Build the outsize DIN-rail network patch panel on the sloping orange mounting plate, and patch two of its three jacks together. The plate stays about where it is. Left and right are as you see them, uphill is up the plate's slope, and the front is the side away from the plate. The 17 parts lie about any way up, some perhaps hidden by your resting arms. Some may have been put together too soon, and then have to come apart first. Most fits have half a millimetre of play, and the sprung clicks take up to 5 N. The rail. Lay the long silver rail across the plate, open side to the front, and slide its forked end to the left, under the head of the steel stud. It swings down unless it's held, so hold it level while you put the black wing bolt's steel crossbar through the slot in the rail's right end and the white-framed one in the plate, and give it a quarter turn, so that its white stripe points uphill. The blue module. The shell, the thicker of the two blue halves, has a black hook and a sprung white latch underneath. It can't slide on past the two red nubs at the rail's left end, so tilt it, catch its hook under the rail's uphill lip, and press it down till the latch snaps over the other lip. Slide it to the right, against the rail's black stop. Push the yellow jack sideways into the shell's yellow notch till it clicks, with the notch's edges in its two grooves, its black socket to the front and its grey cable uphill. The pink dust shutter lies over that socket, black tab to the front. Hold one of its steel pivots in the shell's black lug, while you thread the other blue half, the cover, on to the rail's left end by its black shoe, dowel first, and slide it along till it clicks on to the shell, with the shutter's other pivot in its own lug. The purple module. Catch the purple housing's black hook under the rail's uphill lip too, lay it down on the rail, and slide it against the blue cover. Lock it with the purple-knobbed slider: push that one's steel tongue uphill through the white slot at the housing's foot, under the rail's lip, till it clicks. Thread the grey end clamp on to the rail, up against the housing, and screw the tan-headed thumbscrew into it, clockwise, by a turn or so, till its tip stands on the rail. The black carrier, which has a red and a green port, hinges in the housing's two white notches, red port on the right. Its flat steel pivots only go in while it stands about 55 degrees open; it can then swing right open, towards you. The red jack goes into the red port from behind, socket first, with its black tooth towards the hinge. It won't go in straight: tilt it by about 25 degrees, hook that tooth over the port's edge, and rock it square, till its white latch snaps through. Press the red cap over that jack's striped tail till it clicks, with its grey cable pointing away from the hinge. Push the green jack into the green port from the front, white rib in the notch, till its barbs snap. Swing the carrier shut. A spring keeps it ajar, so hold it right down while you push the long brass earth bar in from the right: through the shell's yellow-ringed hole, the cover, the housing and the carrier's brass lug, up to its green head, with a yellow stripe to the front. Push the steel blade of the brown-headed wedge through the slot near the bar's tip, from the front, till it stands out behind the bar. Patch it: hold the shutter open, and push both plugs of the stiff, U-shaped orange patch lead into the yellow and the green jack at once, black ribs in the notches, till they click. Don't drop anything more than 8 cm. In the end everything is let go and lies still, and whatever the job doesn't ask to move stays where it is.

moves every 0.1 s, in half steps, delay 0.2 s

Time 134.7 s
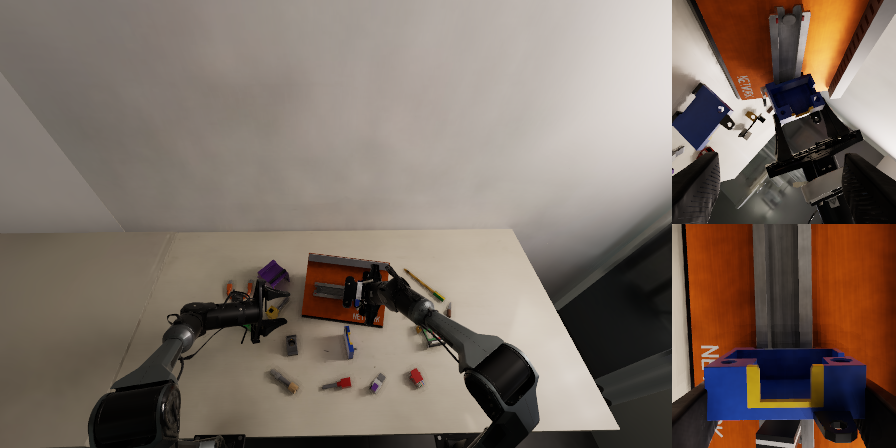C548 R524700359477586545512457589076 L471685340583545534511428569071

R503502497
R503502497
R503502497
R503502497
R503502497
R503502497
hold
R500502497
R500504497506500498490
R500506494513502497490
R499508496519502497490
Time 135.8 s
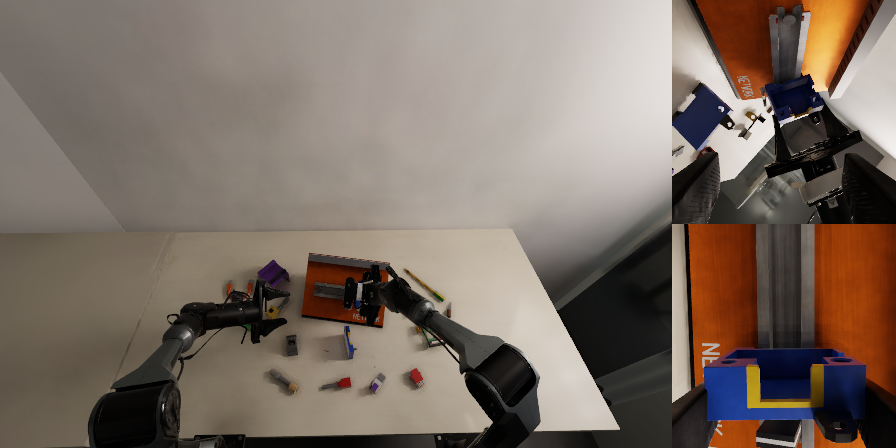C548 R525700359478586545510456589076 L471685340583545534511428569071

R496510495520502499490
R496510495520500499490
R496512498523500499490
R496514498523500499490
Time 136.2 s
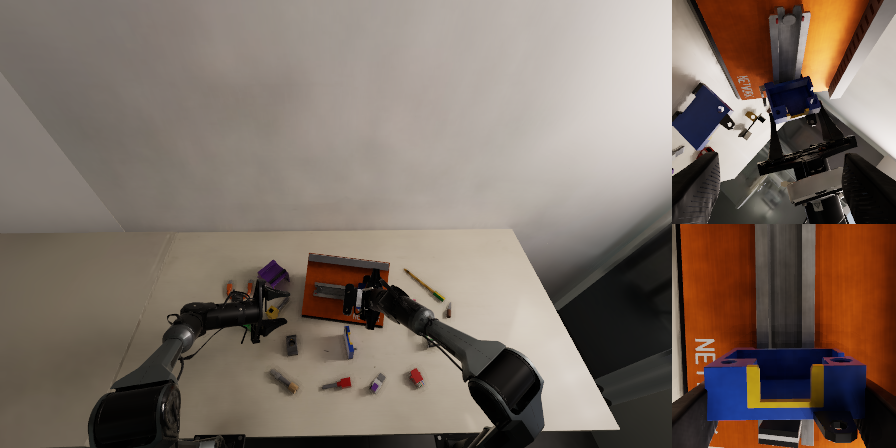C548 R525701358480582554510447584076 L471685340583545534511428569071

R497514500524500498490
R496512501516500500490
R496508501508500501490
R496504501
